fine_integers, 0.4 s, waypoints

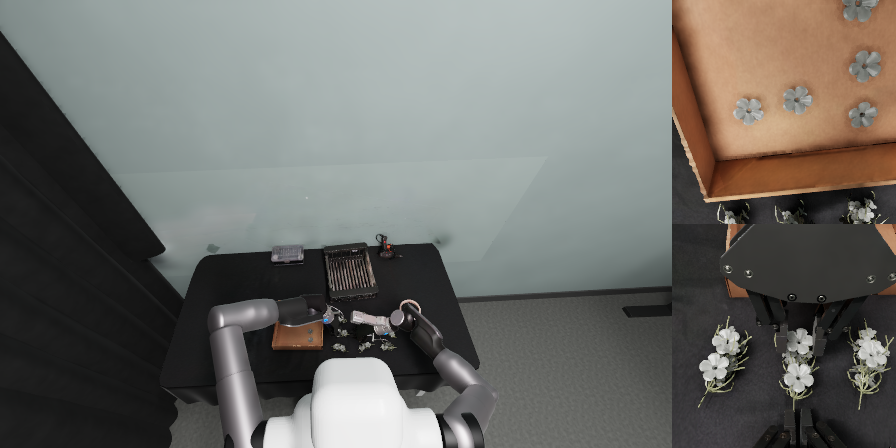R 397 -38 15, 9 74 -67, 99 -12 0, 4. L 405 15 42, -3 -26 -97, 99 -12 1, 19. Camera -63 29 1277, 65 -1 -76, -3 -100 -1
39654,-3825,1464,-18416,-16359,-8170,355,40456,1484,4208,22054,19569,-2879,1926

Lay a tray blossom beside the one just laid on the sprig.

39670,-3814,1508,-18424,-16357,-8182,0,40340,1391,3677,22179,19478,-2976,1452
